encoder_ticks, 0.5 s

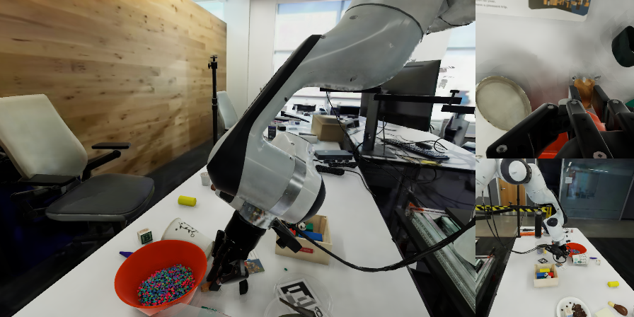R joints 21 40 8 -111 101 182 -112, 597 236 21, 41 25 -88, -60 79 -5, 20. Camera 441 585 430, 28 -90 -33, -95 -30 1
2290,2501,2139,791,3192,4124,769,20

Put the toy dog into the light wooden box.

2240,2289,2111,565,2945,3975,836,0
